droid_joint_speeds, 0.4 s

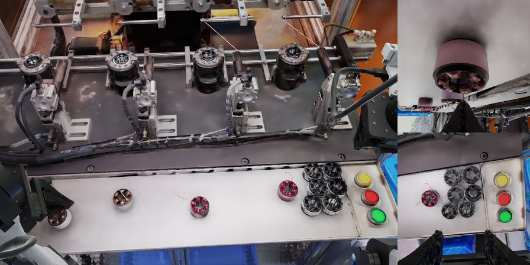R joints -3 57 60 -79 -4 8, 176 -217 181, 24 7 -97, -17 -98 -11, 37. L joints 50 88 41 -63 36 -57, 170 269 47, 25 -60 -76, 92 39 0, 1. Camera -117 56 622, 60 -3 -80, -6 -100 0

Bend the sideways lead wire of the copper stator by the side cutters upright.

[0.00, 0.00, 0.00, 0.00, 0.00, 0.00, 0.60, 0.04, 0.09, -0.03, 0.10, -0.02, 0.05, 1.00]
